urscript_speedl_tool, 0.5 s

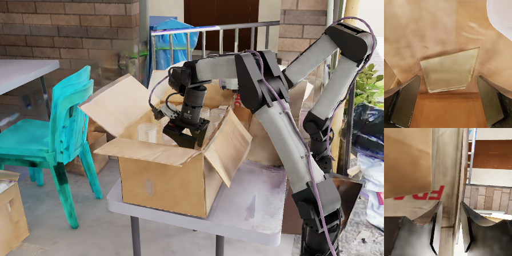R 189 425 1453, -43 18 89, 0 -98 20, 27. L 1 540 1108, -22 97 9, 32 -1 95, 87. Camera 693, 0 39 92, 100 1 0

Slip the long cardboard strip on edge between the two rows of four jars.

speedl(in_tool([0.000, -0.002, 0.014, 0.00, 0.00, -0.01]), a=5) # right
rq_move(190) # right
speedl(in_tool([-0.003, -0.002, 0.009, 0.01, -0.04, 0.02]), a=5) # left
rq_move(0) # left
